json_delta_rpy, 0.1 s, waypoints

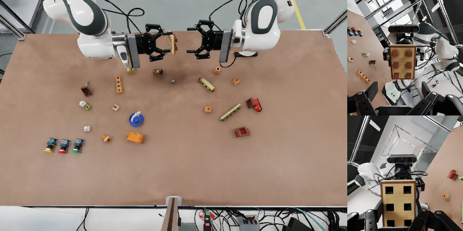R 324 5 420, -13 99 -6, 49 1 -87, 64. L 303 71 405, -9 -99 -7, -48 -2 88, 86. Camera 826 28 928, -33 -2 -94, 0 100 -2

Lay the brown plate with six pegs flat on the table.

{"right": {"position": {"x": -0.2, "y": 0.2, "z": 0.1}, "rotation": {"roll": -0.1, "pitch": 0.0, "yaw": -0.4}, "grip": 0.26}, "left": {"position": {"x": 1.0, "y": 0.7, "z": 2.0}, "rotation": {"roll": -0.3, "pitch": -0.2, "yaw": 0.2}, "grip": 0.96}}
